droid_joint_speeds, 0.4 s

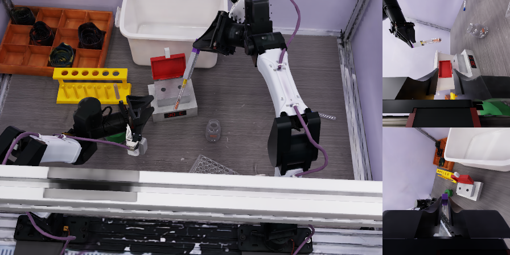R joints 12 104 103 -33 -40 32, 435 -80 302, 48 77 -42, 28 -59 -76, 14. L joints -28 84 25 51 39 79, 314 52 175, 40 -91 -10, -29 -2 -96, 39. Camera -391 -88 1284, 50 2 -87, 5 -100 0

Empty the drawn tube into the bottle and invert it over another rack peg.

[0.01, -0.05, -0.08, -0.11, 0.26, 0.35, 0.86, 0.11, 0.31, 0.04, 0.62, 0.49, 0.71, 0.53]
